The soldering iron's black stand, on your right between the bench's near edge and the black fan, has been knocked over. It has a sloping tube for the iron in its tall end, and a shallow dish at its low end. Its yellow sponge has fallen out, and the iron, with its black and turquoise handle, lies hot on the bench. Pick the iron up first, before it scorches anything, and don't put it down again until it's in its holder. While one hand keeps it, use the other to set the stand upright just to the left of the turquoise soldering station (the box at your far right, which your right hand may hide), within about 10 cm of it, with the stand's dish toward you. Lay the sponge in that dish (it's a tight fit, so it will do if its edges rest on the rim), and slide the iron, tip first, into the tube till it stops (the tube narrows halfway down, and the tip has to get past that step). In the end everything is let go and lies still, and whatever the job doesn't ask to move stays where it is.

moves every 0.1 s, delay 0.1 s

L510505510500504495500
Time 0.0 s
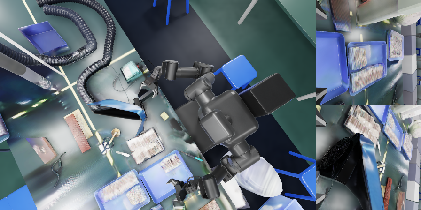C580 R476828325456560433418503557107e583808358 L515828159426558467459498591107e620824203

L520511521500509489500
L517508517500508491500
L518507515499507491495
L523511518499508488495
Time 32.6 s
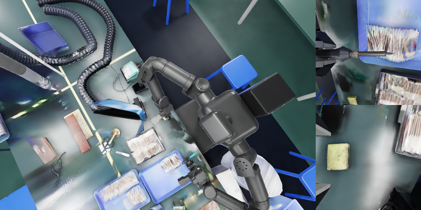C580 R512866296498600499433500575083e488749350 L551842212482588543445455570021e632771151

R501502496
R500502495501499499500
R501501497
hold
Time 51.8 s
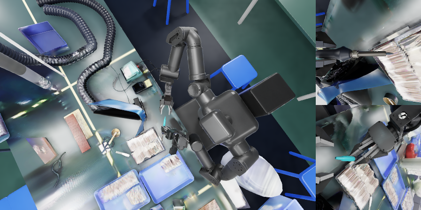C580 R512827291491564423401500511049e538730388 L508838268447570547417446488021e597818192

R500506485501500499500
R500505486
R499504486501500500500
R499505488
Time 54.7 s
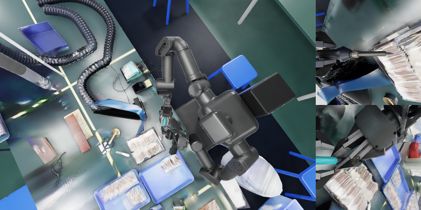C580 R511835275491566425401501512039e521746384 L508838268447570547417446488021e597818192

R499500500500500500461
R500500500500500500475
R501500500500500500487
R500500500500500500487
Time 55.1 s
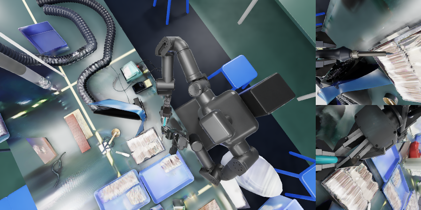C580 R511835275491566425401500512014e521746384 L508838268447570547417446488021e597818192

R500500500500500500487
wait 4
L500500500500499500538
L500500500500499500538
L500499501501500500532
L500499501501500500513
hold
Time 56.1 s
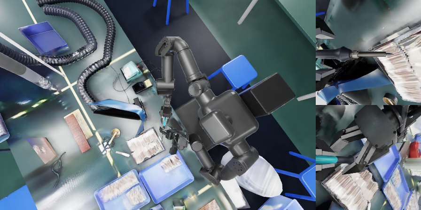C580 R511835275491566425401500512014e521746384 L508838268447570547417446487057e597818192

hold
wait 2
R501498501 L502495498
R502496503 L504490496
R502495504 L505487495
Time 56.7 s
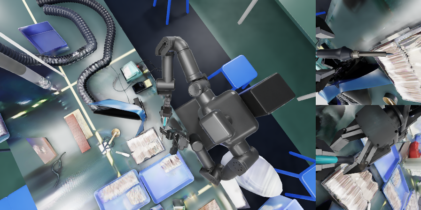C580 R511835275491566425401501512014e522745385 L509837268447570547417446487058e597818191

R501495504 L505486494
R501496503 L505486494
R501496503 L505487494
R505484513500501501490 L507478488
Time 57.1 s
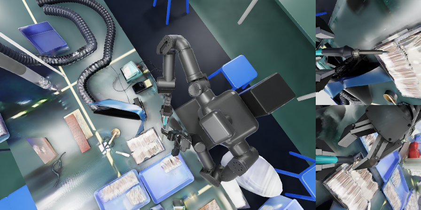C580 R512833277491566425401501512014e527740386 L511831265447570547417446487058e597816189

R509472523500502501490 L509468481
R512465530500503500490 L508462476
R513463532499503500490 L507463475
R512464533500504500490 L506463474
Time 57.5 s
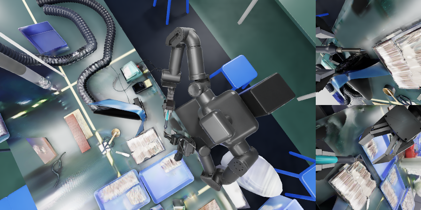C580 R516819287489564424401500514014e544725386 L515818257447571547417446487058e596813183

R512464534501504500490 L506463474
R512463534500504500490e558440462 L506463473
R512464534500504500490e551445453 L506463473
R507482523502503500490 L503477484e494483482
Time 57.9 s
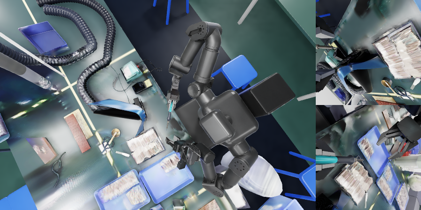C580 R522803300487563423402501518014e566705377 L519804247448571548416447487058e594808177

R500497510502502500490 L499491494e495489489
hold
hold
hold
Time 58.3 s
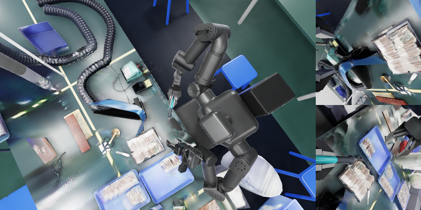C580 R522802302485564425402500520014e570699372 L519801245446570547417446486058e593805173

hold
R496503506500503499490e497500501
R483511521501510496490e489500503
R468522544502520493490e477501506
R460534567504527491490e468503507
R459543588508532489490e463506508
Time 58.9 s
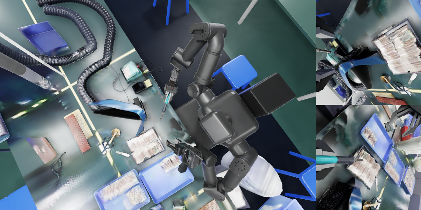C580 R510810318471567432411508545014e563700374 L519801245446570547417446487058e593805173

R463547602511534490490e462508508
R472546607513532492490e463511507
R483540602514527493490e467512507
R491529584513521495490e475511504
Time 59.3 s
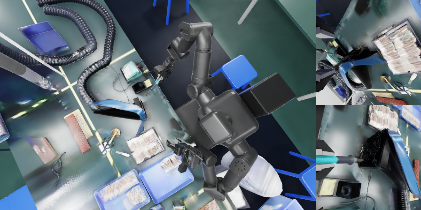C580 R497827360454580462442506581014e549704377 L519801245446570547417446487058e593805173

R497517553508512497490e485507503
R501507521503504499490e494504502
R501502505
hold
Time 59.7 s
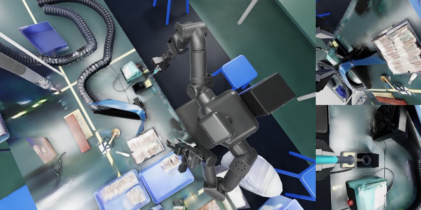C580 R496831373453584472451501587014e544706378 L519801245446570547417446487058e593805173

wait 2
R498504499
R495507496500501501490
R493509494
R492509493
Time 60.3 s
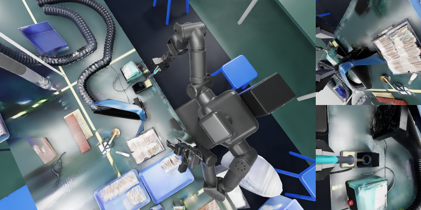C580 R495834372452583473452501588014e543708379 L519801245446570547417446487058e593805173

R490509494
R489508495
R493505497
R493505497
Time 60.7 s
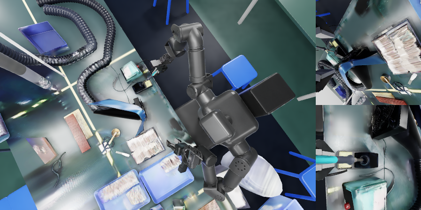C580 R491837371452583473452501588014e541711380 L519801245446570547417446487058e593805173

R493506496
R492506495
R493505497
R493504497
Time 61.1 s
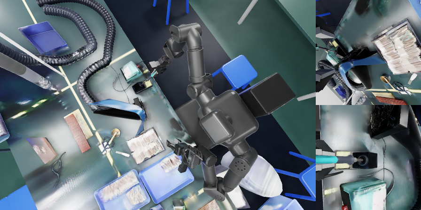C580 R489840369452583473452501588014e539713381 L519801245446570547417446487058e593805173

R493503497
R493503497
R494503497
R494502497
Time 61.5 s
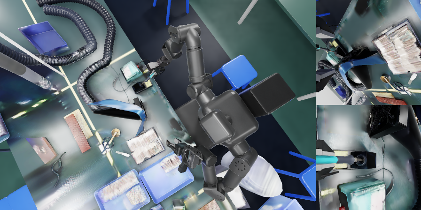C580 R487841368452583473452501588014e538715382 L519801245446570547417446487058e593805173

R495502497
R496501498
R496501498
R495501498
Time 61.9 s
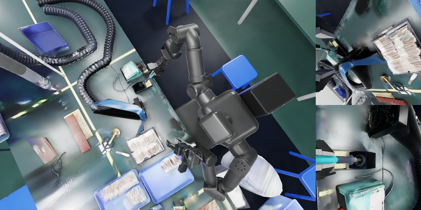C580 R486842368452584473452501588014e537716382 L519801245446570547417446487058e593805173

R495502498
R496501498
R496501498
R496502498
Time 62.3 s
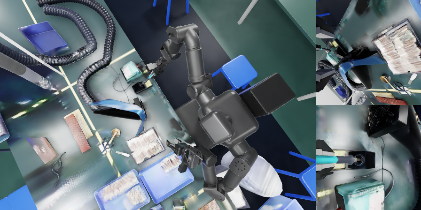C580 R485843367452583473452501588014e537716382 L519801245446570547417446487058e593805173

R497502498
R497501498
R496501498
R497501498
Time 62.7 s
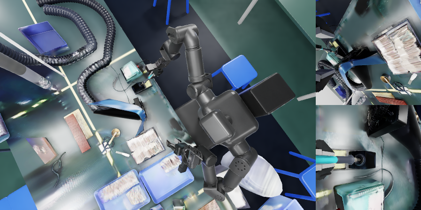C580 R484843367452583473452501588014e536717383 L519801245446570547417446487058e593805173

R497502498
R496502498
R496501499
R498500499
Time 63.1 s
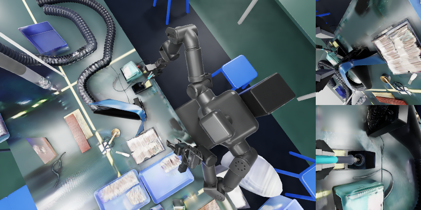C580 R483844367452583473452501588014e536717382 L519801245446570547417446487058e593805173

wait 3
R497497498501500497490
R495494497503500494490
R495497497502499496490
R495501497
